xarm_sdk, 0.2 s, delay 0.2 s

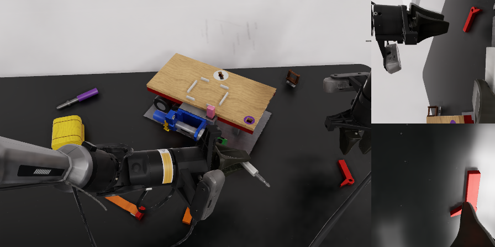R 345 -292 68, -13 -1 -99, 6 -100 1, 31. L 294 -63 109, 26 -92 -30, -28 23 -93, 11. Camera 14 19 567, 62 2 -78, -1 -100 -3
right.set_servo_cartesian([344.5, -291.8, 68.3, 179.6, 7.3, 3.6])
right.set_gripper_position(261)
left.set_servo_cartesian([294.5, -62.8, 109.1, -108.1, -11.1, -160.5])
left.set_gripper_position(98)

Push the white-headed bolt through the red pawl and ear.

right.set_servo_cartesian([340.1, -291.3, 38.3, 179.5, 11.6, 3.9])
right.set_gripper_position(271)
left.set_servo_cartesian([294.4, -62.8, 109.0, -108.1, -11.2, -160.5])
left.set_gripper_position(0)
